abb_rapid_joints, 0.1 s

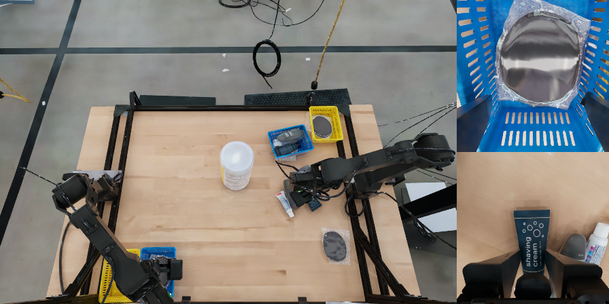R joints 5 76 35 -49 -1 66, -15 -277 26, 0 2 -100, -48 88 1, 32. L joints -51 112 81 -64 -4 37, -259 244 58, 11 0 -99, -3 100 -1, 73. Camera -280 15 1011, 41 0 -91, -1 -100 0
T_ROB_R: MoveAbsJ [4.5,75.6,35.4,-48.5,-0.5,66.1], vmax, fine, tool0;
T_ROB_R: g_MoveTo 31.6;
T_ROB_L: MoveAbsJ [-51.3,111.5,81.1,-64.0,-4.4,37.1], vmax, fine, tool0;
T_ROB_L: g_MoveTo 73.1;

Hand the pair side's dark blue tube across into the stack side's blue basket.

T_ROB_R: MoveAbsJ [8.6,70.0,39.3,-50.4,2.7,62.4], vmax, fine, tool0;
T_ROB_R: g_MoveTo 0.0;
T_ROB_L: MoveAbsJ [-47.2,105.3,81.6,-62.2,-5.9,35.8], vmax, fine, tool0;
T_ROB_L: g_MoveTo 50.7;
